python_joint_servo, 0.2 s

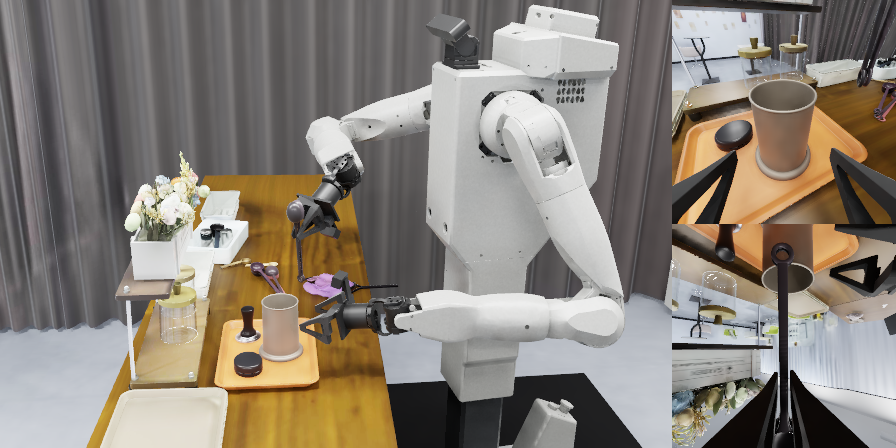R joints -66 -38 84 123 87 24 50, 515 104 275, 66 54 -52, -64 77 0, 12. L joints -20 24 0 -116 17 15 25, 501 200 106, 81 -54 -21, -55 -83 0, 90. Torso joints -65. Base. Camera 781 1733 902, -20 -92 -34, -98 21 0
right.servo_j([-1.155, -0.662, 1.465, 2.151, 1.523, 0.421, 0.870])
right.gripper.move(0.012)
left.servo_j([-0.357, 0.411, 0.005, -2.019, 0.294, 0.256, 0.429])
left.gripper.move(0.090)
torso.move(-0.065)
base.move(0.000, 0.000, 0.000)

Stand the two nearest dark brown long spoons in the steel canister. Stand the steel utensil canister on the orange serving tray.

right.servo_j([-1.168, -0.616, 1.459, 2.083, 1.520, 0.430, 0.848])
right.gripper.move(0.000)
